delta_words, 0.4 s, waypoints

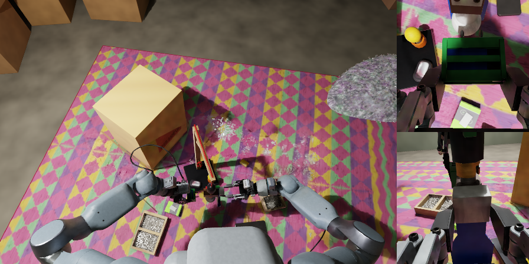R 85 1191 328, -97 22 -2, -2 1 100, 38. L -66 1214 315, 56 83 4, 10 -2 -100, 50. Camera 1476, -2 88 48, 100 2 0

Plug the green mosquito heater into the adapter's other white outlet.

R right 0 close 38 L right 8 up 9 away 10 tipaway 1 cw 3 close 42
